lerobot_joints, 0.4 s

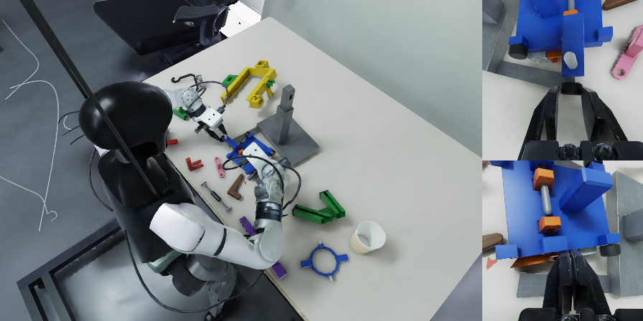R joints -48 -45 40 -7 7 28 45, 321 -43 37, 34 61 -72, 92 -6 39, 0. L joints -38 66 -31 -9 -18 21 -54, 287 113 46, 25 -60 -76, -97 -11 -23, 21. Camera -35 -357 824, 34 40 -85, 76 -65 0
{"right_j1.pos": -48.1, "right_j2.pos": -45.4, "right_j3.pos": 39.8, "right_j4.pos": -6.8, "right_j5.pos": 6.6, "right_j6.pos": 28.1, "right_j7.pos": 44.8, "right_grip.pos": 0, "left_j1.pos": -37.6, "left_j2.pos": 65.7, "left_j3.pos": -30.8, "left_j4.pos": -8.9, "left_j5.pos": -18.3, "left_j6.pos": 20.6, "left_j7.pos": -53.8, "left_grip.pos": 26}

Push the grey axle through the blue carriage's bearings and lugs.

{"right_j1.pos": -48.1, "right_j2.pos": -45.4, "right_j3.pos": 39.8, "right_j4.pos": -6.8, "right_j5.pos": 6.6, "right_j6.pos": 28.1, "right_j7.pos": 44.8, "right_grip.pos": 0, "left_j1.pos": -40.3, "left_j2.pos": 63.1, "left_j3.pos": -33.0, "left_j4.pos": -11.6, "left_j5.pos": -17.0, "left_j6.pos": 24.7, "left_j7.pos": -52.6, "left_grip.pos": 0}
